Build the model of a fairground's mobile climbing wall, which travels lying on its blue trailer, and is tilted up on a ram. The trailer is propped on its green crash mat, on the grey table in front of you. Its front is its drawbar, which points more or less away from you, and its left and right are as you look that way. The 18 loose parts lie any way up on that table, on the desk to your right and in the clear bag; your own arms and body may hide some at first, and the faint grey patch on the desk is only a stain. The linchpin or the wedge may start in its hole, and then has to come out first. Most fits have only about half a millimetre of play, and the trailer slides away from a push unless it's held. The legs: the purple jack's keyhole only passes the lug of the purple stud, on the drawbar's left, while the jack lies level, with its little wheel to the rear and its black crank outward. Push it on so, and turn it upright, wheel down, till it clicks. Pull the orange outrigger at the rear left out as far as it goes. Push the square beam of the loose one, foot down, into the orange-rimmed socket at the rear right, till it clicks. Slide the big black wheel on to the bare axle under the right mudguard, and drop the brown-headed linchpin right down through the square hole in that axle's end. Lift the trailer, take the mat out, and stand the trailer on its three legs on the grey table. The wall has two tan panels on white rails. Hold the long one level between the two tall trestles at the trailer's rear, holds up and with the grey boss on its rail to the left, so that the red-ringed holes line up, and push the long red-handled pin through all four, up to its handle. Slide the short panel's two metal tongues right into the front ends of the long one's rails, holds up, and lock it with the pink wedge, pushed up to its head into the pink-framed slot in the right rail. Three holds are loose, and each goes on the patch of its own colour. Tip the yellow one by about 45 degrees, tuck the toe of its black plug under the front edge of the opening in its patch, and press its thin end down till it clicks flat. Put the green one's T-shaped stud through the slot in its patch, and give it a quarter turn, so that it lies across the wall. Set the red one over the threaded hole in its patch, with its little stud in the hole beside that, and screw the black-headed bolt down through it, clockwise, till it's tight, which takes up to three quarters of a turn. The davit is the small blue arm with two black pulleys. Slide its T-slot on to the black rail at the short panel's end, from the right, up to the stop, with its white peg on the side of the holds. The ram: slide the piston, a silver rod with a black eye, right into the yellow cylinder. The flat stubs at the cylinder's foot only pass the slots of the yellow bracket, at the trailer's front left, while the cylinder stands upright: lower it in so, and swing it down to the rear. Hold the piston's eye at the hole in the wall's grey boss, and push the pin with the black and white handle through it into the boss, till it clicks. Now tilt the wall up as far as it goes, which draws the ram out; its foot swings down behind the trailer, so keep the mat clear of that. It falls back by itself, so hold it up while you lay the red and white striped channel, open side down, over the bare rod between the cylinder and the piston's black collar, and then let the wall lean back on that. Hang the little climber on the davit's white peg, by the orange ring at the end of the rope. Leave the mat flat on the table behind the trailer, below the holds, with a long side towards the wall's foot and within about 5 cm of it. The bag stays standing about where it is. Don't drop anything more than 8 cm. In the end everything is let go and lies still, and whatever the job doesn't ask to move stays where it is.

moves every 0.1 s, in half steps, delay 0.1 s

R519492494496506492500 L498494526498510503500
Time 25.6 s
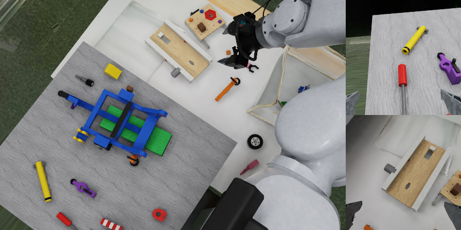C577 R535755355444582513519498598078e609636326 L448753230437557553566502575079e529685137

R535484489492512484500 L497490552493520507500
R559470483489518475500 L493480589489534512500
R575462478487524466500 L491472615487544515500
R588452477485528462500 L488462632486552519500
R593448474482530460500 L490460641483554520500
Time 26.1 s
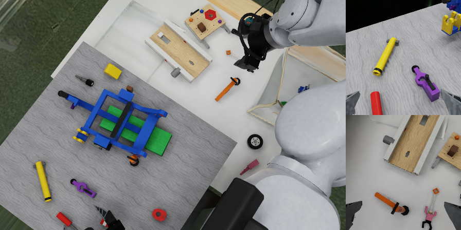C577 R549750350466593510534502594078e612629319 L448751249449558563583515554079e514693141

R590452478484528461500 L504454617478550506500
R581458480487524463500 L521446594474544496500
R562468486490518473500 L535432567471538486500
R544474487492514480500 L545428550466532478500
R524486495495508489500 L547436527456532478500e218320592
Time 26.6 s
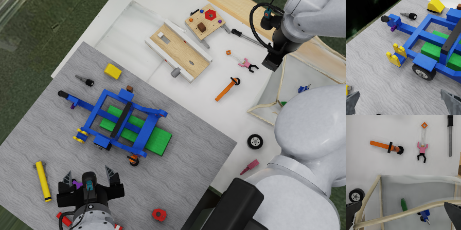C577 R568740344497600501555501584078e614620312 L455740273477572565597516516079e480701155

R506496499e486482505 L549440511446534476500e243284620
Re484482508 L534450490441530479500e289278621
R507500500 L515456476442524485500e334282614
L488468469452512495500e390326581
L471476472468504504500e438378549
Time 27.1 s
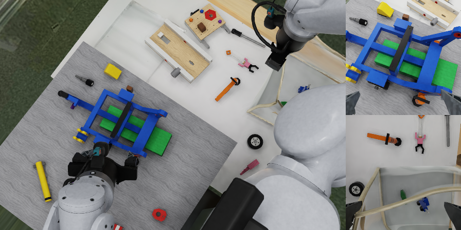C577 R570739344500600499556501583078e613617312 L469731280505586551600498493079e445679171

L470484491487500508500e476440520
L488496499
hold
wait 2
R490506520506492505500
R481512543510484510500
